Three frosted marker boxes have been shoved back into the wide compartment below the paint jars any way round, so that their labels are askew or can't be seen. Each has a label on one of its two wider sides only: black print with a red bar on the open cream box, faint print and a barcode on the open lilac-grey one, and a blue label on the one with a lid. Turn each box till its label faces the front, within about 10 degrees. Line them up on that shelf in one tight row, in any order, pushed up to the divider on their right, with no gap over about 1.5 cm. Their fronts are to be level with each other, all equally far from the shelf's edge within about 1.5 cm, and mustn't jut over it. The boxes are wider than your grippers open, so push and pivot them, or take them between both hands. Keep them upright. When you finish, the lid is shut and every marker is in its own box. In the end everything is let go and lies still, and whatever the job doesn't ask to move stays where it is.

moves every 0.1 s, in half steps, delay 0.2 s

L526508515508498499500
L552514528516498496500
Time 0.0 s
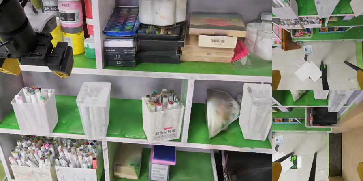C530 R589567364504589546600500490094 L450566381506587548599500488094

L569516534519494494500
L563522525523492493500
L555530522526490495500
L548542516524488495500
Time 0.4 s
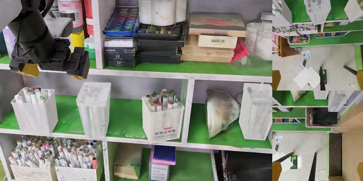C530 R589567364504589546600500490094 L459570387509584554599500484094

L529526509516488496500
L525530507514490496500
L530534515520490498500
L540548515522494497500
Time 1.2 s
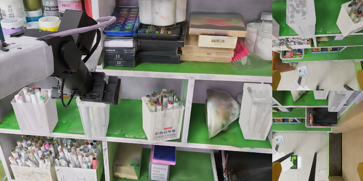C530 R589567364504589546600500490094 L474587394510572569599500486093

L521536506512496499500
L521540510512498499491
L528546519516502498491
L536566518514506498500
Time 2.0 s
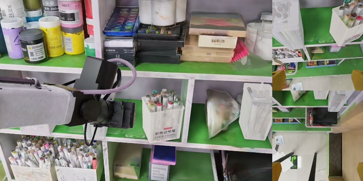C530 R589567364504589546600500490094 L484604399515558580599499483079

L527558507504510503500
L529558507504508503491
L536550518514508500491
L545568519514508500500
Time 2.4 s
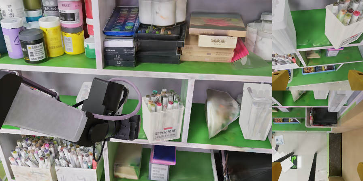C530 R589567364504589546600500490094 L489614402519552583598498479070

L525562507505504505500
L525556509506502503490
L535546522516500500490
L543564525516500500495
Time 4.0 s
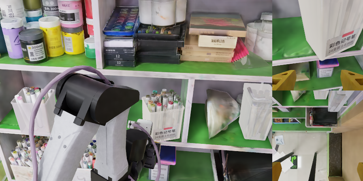C530 R589567364504589546600500490094 L507642414525527593597499474054

L523492523514500496500
L521492520512500497500
L518490514510500499500
L516488512508500499500
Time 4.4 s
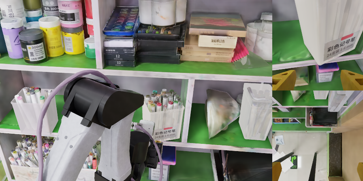C530 R589567364504589546600500490094 L508643416525523594597500474054

L514486512508500499500
L514486512506500497500
L514486512506500497500
L511488509
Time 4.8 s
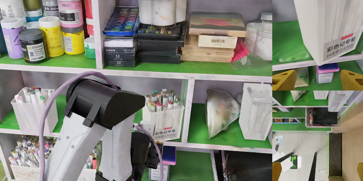C530 R589567364504589546600500490094 L509643417525522594597500474054

L506494503
hold
hold
hold
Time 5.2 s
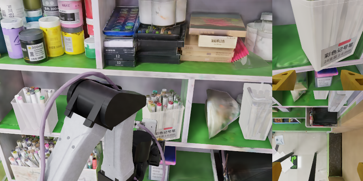C530 R589567364504589546600500490094 L510641418525520595597500474054

L510504529504500500500
L517508558508500499500
L513510561508500499500
L510510549
L507512543502502500500
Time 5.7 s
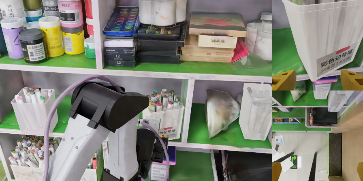C530 R589567364504589546600500490094 L514641423525515595597499474054

L506506546502506500500
L498508549500508500500
L483506562498514502500
L477504577498522500500
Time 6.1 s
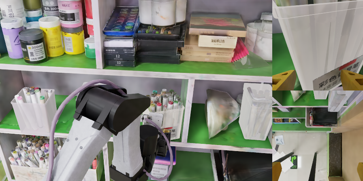C530 R589567364504589546600500490094 L516642431525513596597500474054

L477504561498518502500
L479504561498518500500
L488504564498522500500
L493504575498524500500
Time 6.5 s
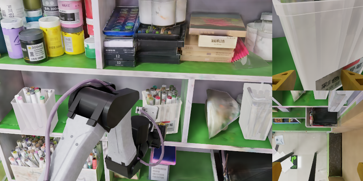C530 R589567364504589546600500490094 L514643441533513593594499466055

L489504580498524502500
L495504579500522500500
L503502576500522500500
L511502573500520500500
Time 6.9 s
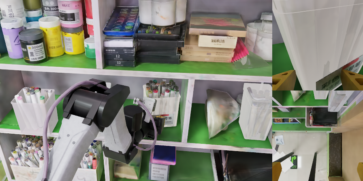C530 R589567364504589546600500490094 L515643452544514589590499456054

L515500571500520500500
L528502565500518500500
L537500560500516500500
L541498541502514500500
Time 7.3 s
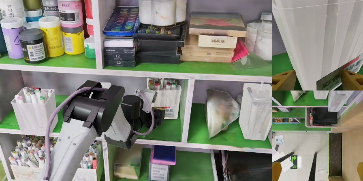C530 R589567364504589546600500490094 L518644465551515585586499449055

L541498523502512498500
L507500509500508498500
L500500500500500500500
L500500500
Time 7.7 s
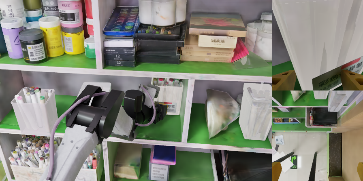C530 R589567364504589546600500490094 L521644472554514583584499446055

hold
hold
hold
hold
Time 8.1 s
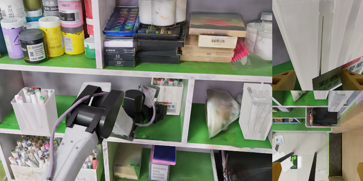C530 R589567364504589546600500490094 L521644472554514583584499446055

hold
hold
hold
hold
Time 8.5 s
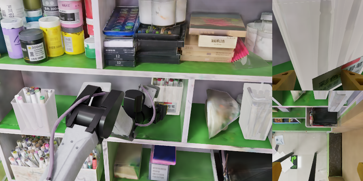C530 R589567364504589546600500490094 L521644472554514583584499446055

hold
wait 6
L491502473496498500500
L483502446492494503500
L473500423488492503500
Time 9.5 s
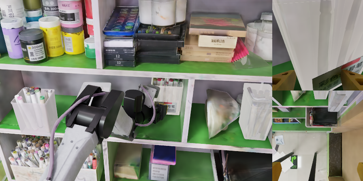C530 R589567364504589546600500490094 L521644472554514583584499446054

L467464425494492503500
L463448428498492500500
L470450449500492500500
L468456450500492500500
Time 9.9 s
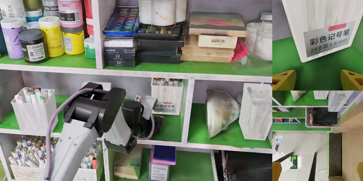C530 R589567364504589546600500490094 L516650459550522584586499449054

L461458442500492498500
L455458431498492498500
L466458452498494498500
L464458454500492498500
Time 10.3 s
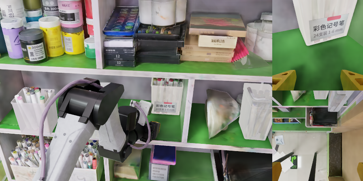C530 R589567364504589546600500490094 L511649448545524586588500453054

L457458447500492498500
L448462434498490498500
L460464454500492496500
L455464457500492496500
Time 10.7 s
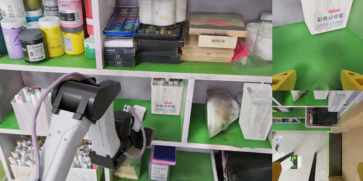C530 R589567364504589546600500490094 L505648439541527587590501457054

L446466450500492496500
L438468439498492496500
L449468460500492496500
L443470463500490496500
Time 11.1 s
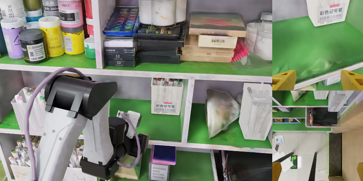C530 R589567364504589546600500490094 L499647429539529588591501459054

L436470457500492496500
L423472447498490496500
L441474463500492496500
L442474469500496496510
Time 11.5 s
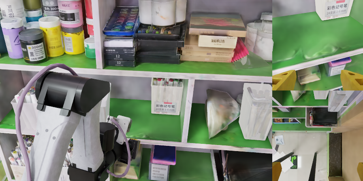C530 R589567364504589546600500490094 L490646421534531589593501464054

L434474468500498496510
L419472463500496496505
L444474472
L448476484502506496512
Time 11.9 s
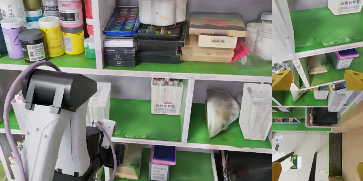C530 R589567364504589546600500490094 L479645416528532590595501470064

L445476495503508496512
L437474497503508496506
L449476494504510498500
L477476491504512498500
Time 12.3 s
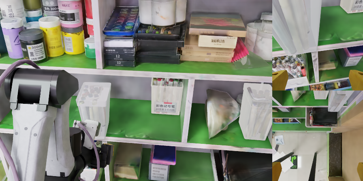C530 R589567364504589546600500490094 L467645415525533591597500474075

L486478498504512498512
L489478505503512496512
L483476512505510495506
L484470518510510497500
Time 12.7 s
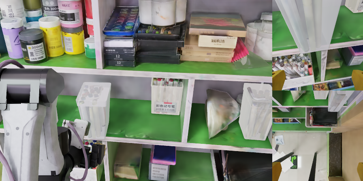C530 R589567364504589546600500490094 L461645415526533591596499473084

L488472518508510497500
L490478513506510497500
L491478511506508497500
L491478511511512495500
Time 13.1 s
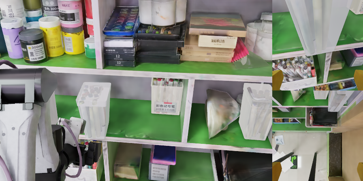C530 R589567364504589546600500490094 L459644418528532591596499471087

L491482511515514494500
L493490507511512495500
L500502496502512496500
L503498494500510496500
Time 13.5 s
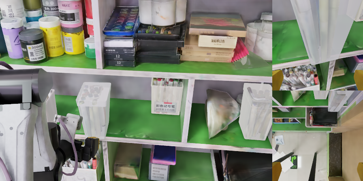C530 R589567364504589546600500490094 L457641420530525592595500469087

L502494496502508496500
L500494498500506496500
L498496498
L498496498
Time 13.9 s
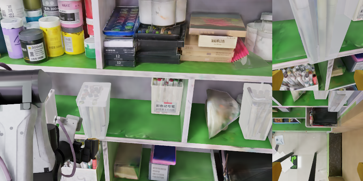C530 R589567364504589546600500490094 L457642420532525591594499467087

L500494500
L502496500
L500494502
L498494502
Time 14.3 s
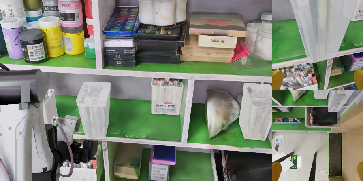C530 R589567364504589546600500490094 L457642420534525590594498465087

L498494502
L498492502
L498494502
L498494502
L498494502
L498494502
L498494502
L498494502
hold
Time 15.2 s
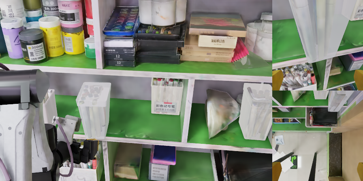C530 R589567364504589546600500490094 L457642420535525590593498464087

hold
hold
hold
L507506527502500500500
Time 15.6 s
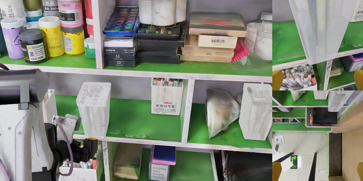C530 R589567364504589546600500490094 L457641420535524590593498464087

L517508556504502500500
L521514560
L533532538498504498500
L543546519494504497500
L551546506492502497500
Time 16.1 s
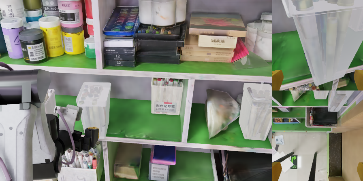C530 R589567364504589546600500490094 L457637429535518592593501464087

L558540495492502497500
L570534477492506499500
L578534462492512499500
L570536461492514499500
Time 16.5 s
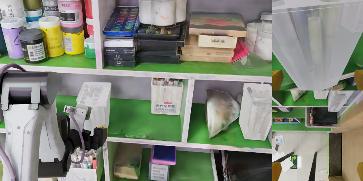C530 R589567364504589546600500490094 L464638432536518592593500463088

L574540461490518499500
L577542467488520499500
L591542471488522501500
L602542476488526501500
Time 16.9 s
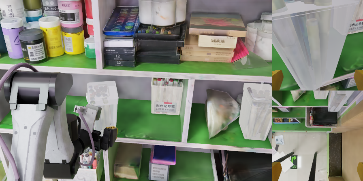C530 R589567364504589546600500490094 L472638430540517590591501460088

L600540490490528501500
L595536503492528501500
L590536513492528501500
L589536517492528501500
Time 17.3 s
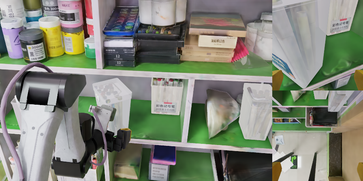C530 R589567364504589546600500490094 L485638430548518586587500451088

L585536524494528501500
L580536531494528501500
L573538538494528501500
L565536540496528502500
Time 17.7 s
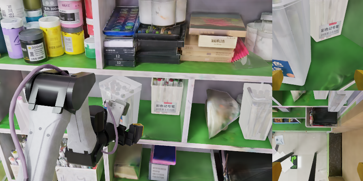C530 R589567364504589546600500490094 L495638437556519581582499443088

L553536536496526502500
L542538531496526502500
L518538498496520502500
L501540472498514504500
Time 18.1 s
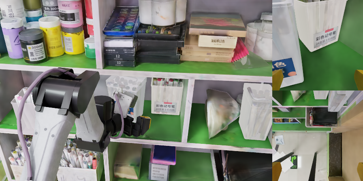C530 R589567364504589546600500490094 L503638447564519574576498435088

L489544457497510504500
L483548456493506505500
L481544460493506505500
L484530468494506503500
